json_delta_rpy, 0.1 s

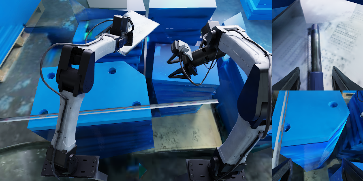R 350 -106 337, -3 81 -59, 100 3 -1, 70. L 632 99 238, 79 -11 -60, -13 -99 0, 46. Camera -72 8 888, 50 3 -87, 4 -100 -2

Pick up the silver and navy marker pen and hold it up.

{"right": {"grip": 0.72}}
